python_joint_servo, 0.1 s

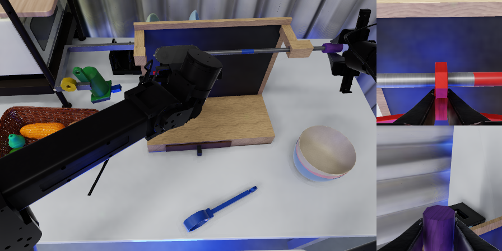R joints -13 91 89 -29 -16 81, 476 -368 299, 86 6 -50, -50 -3 -86, 23. L joints -49 111 102 -20 -49 -23, 445 -4 277, 94 6 -34, 6 -100 0, 10. Camera -4 -4 699, 55 -4 -84, -3 -100 3
right.servo_j([-0.235, 1.594, 1.561, -0.500, -0.272, 1.417])
right.gripper.move(0.023)
left.servo_j([-0.847, 1.931, 1.776, -0.351, -0.854, -0.393])
left.gripper.move(0.010)

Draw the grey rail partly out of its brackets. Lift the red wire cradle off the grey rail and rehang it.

right.servo_j([-0.299, 1.627, 1.599, -0.517, -0.331, 1.378])
right.gripper.move(0.010)
left.servo_j([-0.847, 1.931, 1.777, -0.355, -0.854, -0.393])
left.gripper.move(0.000)
